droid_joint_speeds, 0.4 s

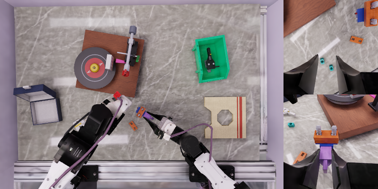R joints 38 96 20 68 -21 -1, 270 -17 98, 51 85 -12, 86 -52 -2, 20. L joints -32 86 70 -46 5 7, 279 121 142, 35 -32 -88, -64 -77 2, 34. Camera 359 1 856, 0 1 -100, 0 -100 -1

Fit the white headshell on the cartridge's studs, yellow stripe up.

[0.00, 0.00, 0.00, 0.00, 0.00, 0.00, 1.00, 0.23, 0.06, -0.06, -0.25, -0.01, 0.51, 0.60]
